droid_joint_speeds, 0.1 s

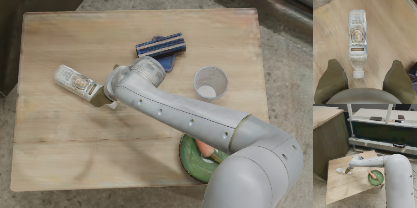R joints 2 49 58 87 -44 40 -185, 580 200 100, 15 47 -87, 95 -30 0, 117. Camera 229 -39 1231, 28 7 -96, 24 -97 0

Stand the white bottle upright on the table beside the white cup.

[0.02, 0.01, 0.02, 0.07, -0.10, -0.08, 0.15, 0.22]
